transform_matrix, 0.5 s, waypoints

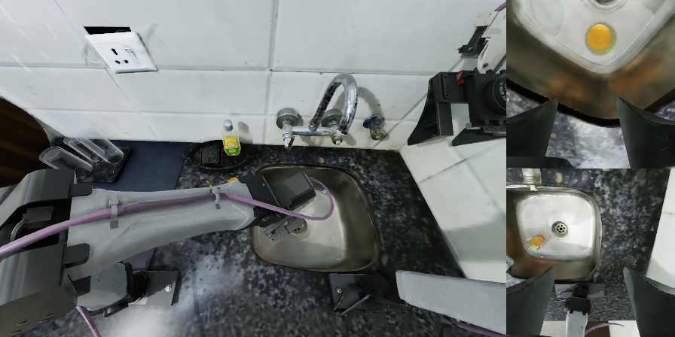R 274 -355 297, 43 0 -90, 0 -100 0, 87. L 169 -42 31, 16 -26 -95, -85 -53 0, 75. Camera 53 2 543, 51 1 -86, 1 -100 0
right matrix: 0.902 -0.003 0.433 0.274 -0.002 -1.000 -0.004 -0.355 0.433 0.003 -0.902 0.297; gripper: 0.087
left matrix: 0.505 -0.848 0.163 0.169 -0.806 -0.530 -0.263 -0.042 0.310 0.001 -0.951 0.031; gripper: 0.075

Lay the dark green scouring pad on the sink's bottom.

right matrix: 0.901 -0.003 0.433 0.274 -0.002 -1.000 -0.004 -0.355 0.433 0.003 -0.901 0.297
left matrix: 0.709 -0.461 0.534 0.270 -0.375 -0.887 -0.268 0.075 0.597 -0.011 -0.802 0.073
